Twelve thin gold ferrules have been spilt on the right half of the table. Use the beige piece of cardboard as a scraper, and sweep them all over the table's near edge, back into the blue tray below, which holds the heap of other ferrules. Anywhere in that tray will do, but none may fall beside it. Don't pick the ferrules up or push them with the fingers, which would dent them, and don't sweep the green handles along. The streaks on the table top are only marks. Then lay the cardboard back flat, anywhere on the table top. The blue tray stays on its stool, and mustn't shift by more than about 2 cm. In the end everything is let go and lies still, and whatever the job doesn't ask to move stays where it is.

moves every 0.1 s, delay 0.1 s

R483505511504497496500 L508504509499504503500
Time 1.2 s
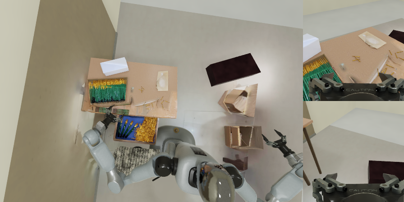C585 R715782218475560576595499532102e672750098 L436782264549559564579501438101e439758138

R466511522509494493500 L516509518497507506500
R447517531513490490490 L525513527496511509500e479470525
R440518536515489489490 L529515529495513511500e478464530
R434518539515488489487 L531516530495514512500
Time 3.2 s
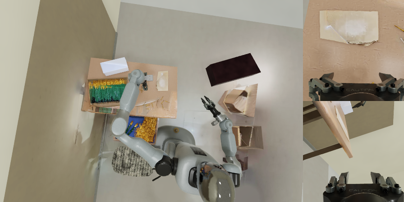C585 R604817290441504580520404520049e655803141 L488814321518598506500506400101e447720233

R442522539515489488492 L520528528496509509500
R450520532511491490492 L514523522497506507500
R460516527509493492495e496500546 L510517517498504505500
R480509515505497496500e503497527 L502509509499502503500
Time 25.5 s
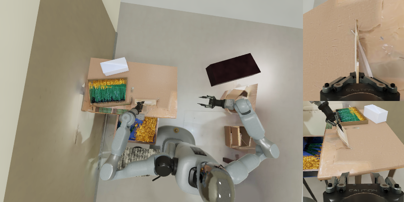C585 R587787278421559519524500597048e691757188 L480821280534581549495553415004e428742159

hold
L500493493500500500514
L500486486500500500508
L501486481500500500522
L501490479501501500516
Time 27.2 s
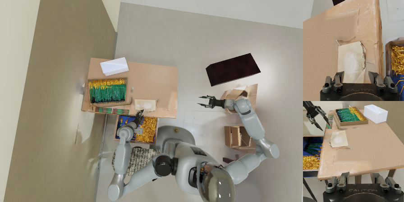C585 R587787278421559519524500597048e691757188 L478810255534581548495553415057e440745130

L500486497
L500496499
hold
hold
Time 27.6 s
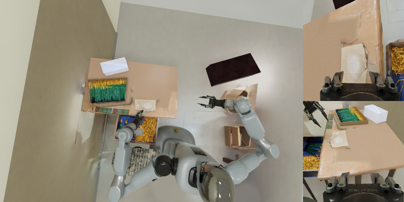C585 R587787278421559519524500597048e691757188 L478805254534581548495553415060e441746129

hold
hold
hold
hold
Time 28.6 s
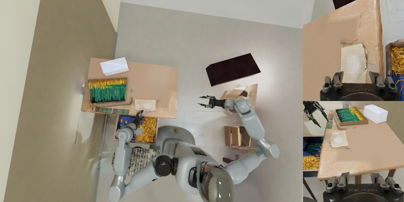C585 R587787278421559519524500597048e691757188 L478805254534581548495553415060e441746129

done
